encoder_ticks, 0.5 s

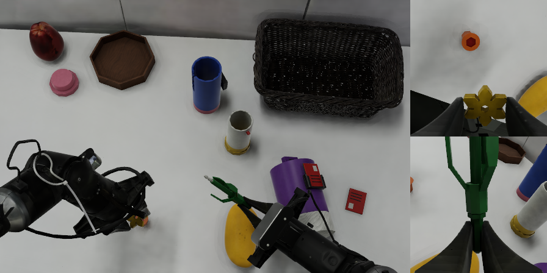R joints 32 95 -18 -24 -49 -9, 264 -70 125, 58 71 -40, 81 -51 28, 9. L joints -27 85 -50 -21 51 -49, 230 120 133, 5 -33 -94, 61 -74 29, 35. Camera 16 -16 951, 41 3 -91, 7 -100 0
2409,3123,1847,1776,1485,1944,9,1746,3015,1476,1809,2628,1495,35

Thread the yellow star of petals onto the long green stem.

2402,3160,1864,1717,1423,1833,0,1731,2920,1434,1698,2676,1506,28
